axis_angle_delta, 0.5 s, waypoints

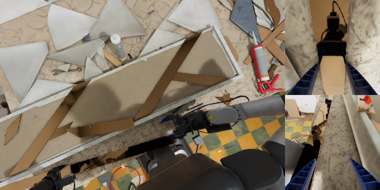R 140 -91 58, 8 80 -59, 99 -10 1, 78. L 205 550 13, -1 0 -100, -97 23 1, 59. Camera 313 -40 795, 9 -5 -100, -49 -87 0

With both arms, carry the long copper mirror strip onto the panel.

right position: 0.0 0.0 0.0; rotation: -0.09 -0.89 0.46 0.1; gripper: 7.8
left position: -0.2 -0.4 0.2; rotation: -0.02 -0.12 0.99 4.7; gripper: 1.9
